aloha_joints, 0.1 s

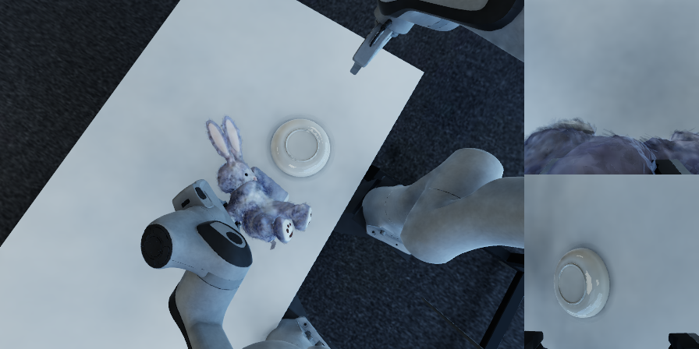R joints 2 -12 -43 -142 17 111 -4, 328 -446 201, -1 53 -85, 0 -85 -53, 76. L joints 5 -14 -30 -154 -41 134 -21, 346 54 162, -14 -34 -93, 96 -29 -3, 44. Camera 283 14 918, 8 -12 -99, -78 -63 1
[0.096, -0.244, -0.522, -2.682, -0.720, 2.342, -0.359, 0.56, 0.043, -0.205, -0.758, -2.484, 0.303, 1.945, -0.063, 0.97]

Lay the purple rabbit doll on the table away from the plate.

[0.166, -0.318, -0.418, -2.748, -0.684, 2.290, -0.243, 0.00, 0.043, -0.205, -0.758, -2.484, 0.303, 1.945, -0.063, 0.99]
